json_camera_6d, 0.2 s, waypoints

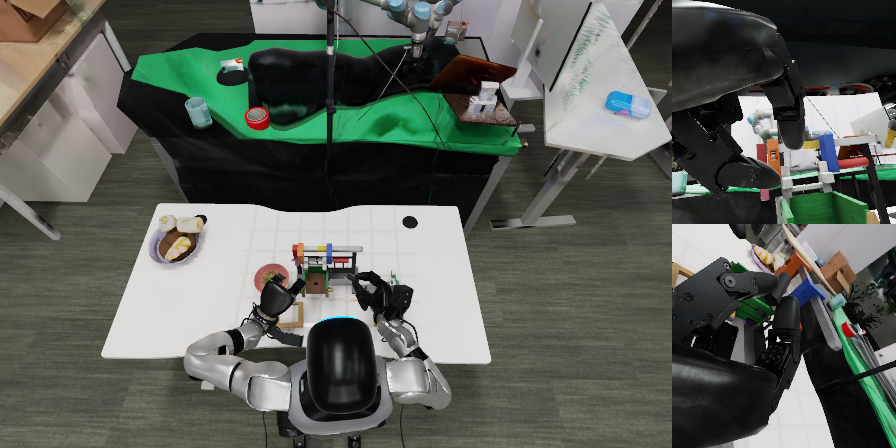R 57 159 1015, -86 -50 -10, 28 -62 73, 11, tips -8 79 125, 2 100 124, -44 50 62. L -103 177 1023, 42 -25 87, -65 59 48, 25, tips -15 -70 126, -14 -105 125, -52 -47 58. Camera 1138, -1 -57 -82
{"right": {"position": [0.057, 0.159, 1.015], "rotation": [0.430, -0.603, -0.672, 0.277, -0.620, 0.734], "gripper": 0.011, "thumb": [-0.008, 0.079, 0.125], "index": [0.002, 0.100, 0.124], "middle": [-0.044, 0.050, 0.062]}, "left": {"position": [-0.103, 0.177, 1.023], "rotation": [0.632, 0.770, -0.083, -0.652, 0.586, 0.481], "gripper": 0.025, "thumb": [-0.015, -0.070, 0.126], "index": [-0.014, -0.105, 0.125], "middle": [-0.052, -0.047, 0.058]}}

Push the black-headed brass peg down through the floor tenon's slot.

{"right": {"position": [0.053, 0.161, 1.024], "rotation": [0.358, -0.668, -0.652, 0.217, -0.620, 0.754], "gripper": 0.000, "thumb": [-0.008, 0.079, 0.125], "index": [0.002, 0.100, 0.124], "middle": [-0.044, 0.050, 0.062]}, "left": {"position": [-0.121, 0.179, 1.029], "rotation": [0.642, 0.756, -0.130, -0.641, 0.622, 0.450], "gripper": 0.031, "thumb": [-0.015, -0.071, 0.126], "index": [-0.013, -0.105, 0.125], "middle": [-0.052, -0.047, 0.058]}}
